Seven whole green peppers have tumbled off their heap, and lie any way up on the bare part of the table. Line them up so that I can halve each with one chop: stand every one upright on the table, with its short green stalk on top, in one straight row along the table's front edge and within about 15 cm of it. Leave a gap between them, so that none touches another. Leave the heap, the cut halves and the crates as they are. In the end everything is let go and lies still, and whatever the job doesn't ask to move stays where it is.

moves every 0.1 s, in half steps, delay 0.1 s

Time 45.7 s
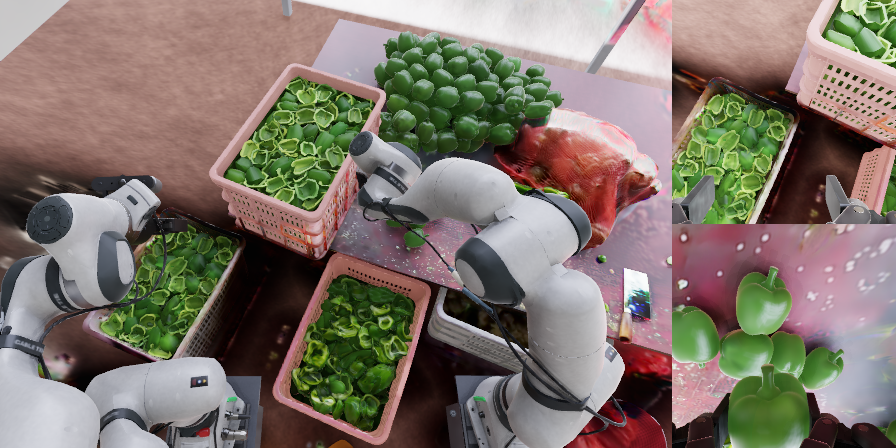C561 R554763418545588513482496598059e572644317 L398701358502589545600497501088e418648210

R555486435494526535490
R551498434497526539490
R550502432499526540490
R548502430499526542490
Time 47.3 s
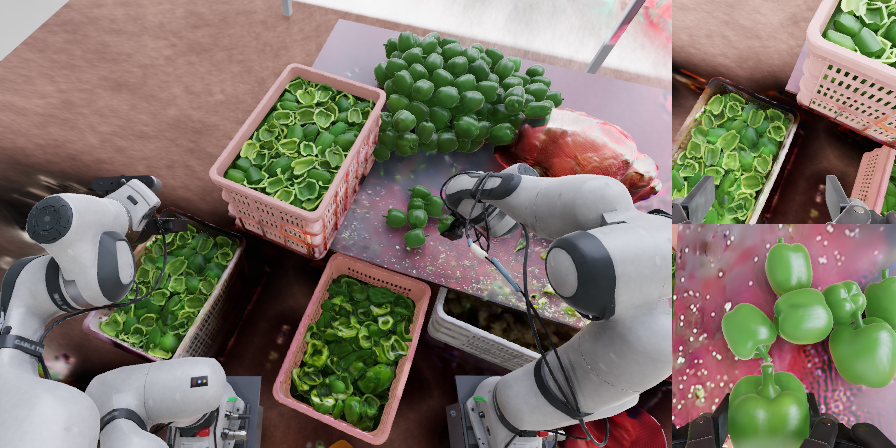C561 R581773393466592516543500590059e600628303 L398701358502589545600497501088e418648210

R540494443520524534490
R538494445522524536490
R532492446525522537490
R530490448525522537490
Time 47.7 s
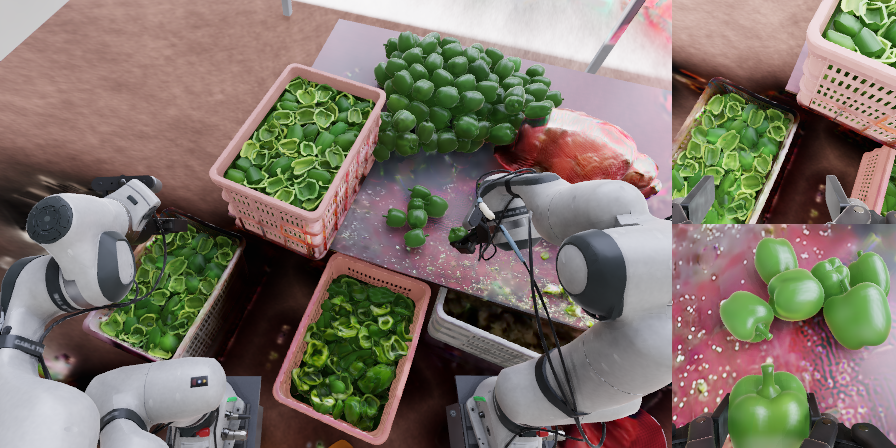C561 R588776387456585529555500584059e603628302 L398701358502589545600497501088e418648210

R531486452527522537490
R531486456528522535490
R528484460528522533490
R526488463528520531490
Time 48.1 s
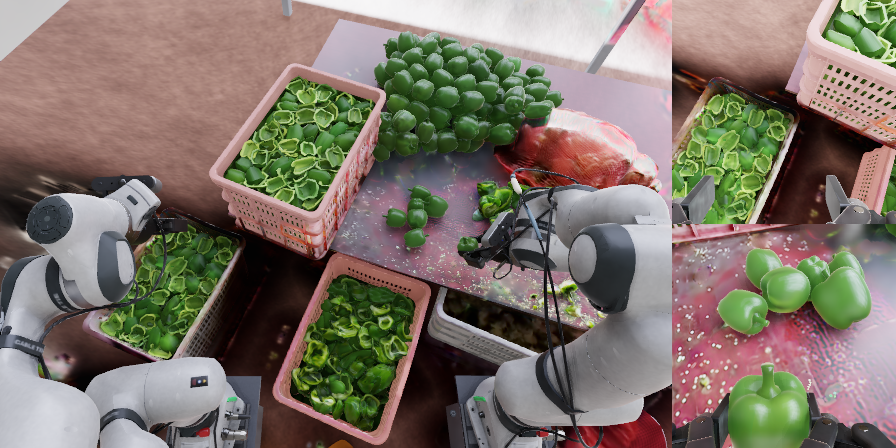C561 R596778380447571547566500575059e608628302 L398701358502589545600497501088e418648210

R522490465528518529490
R522494467522518530490
R511494475520512520490
R511498475524512517490e331554586
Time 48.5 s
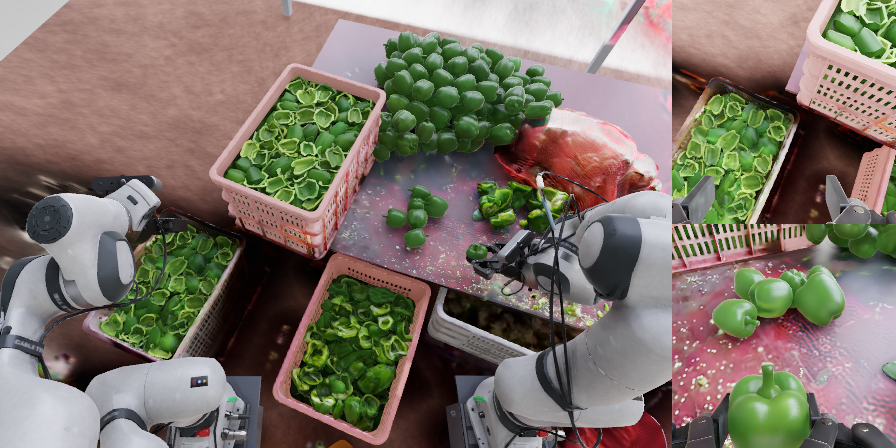C561 R601779376444559558574502568059e611629304 L398701358502589545600497501088e418648210

R507500473530514517490e267602626
R512502466537516520490e241658662
R536504462545522519490e248710685
R562504462548524512490e282740681
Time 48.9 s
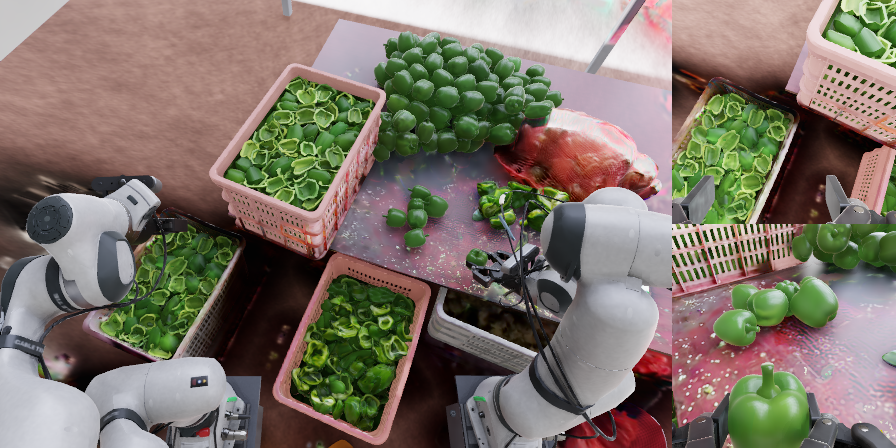C561 R600780373443548567579508560059e600636315 L398701358502589545600497501088e418648210

R576504461547522508490e334756667
R566504460539516505490e389730632
R547508458529508505490e437690596
R520508467515502504490
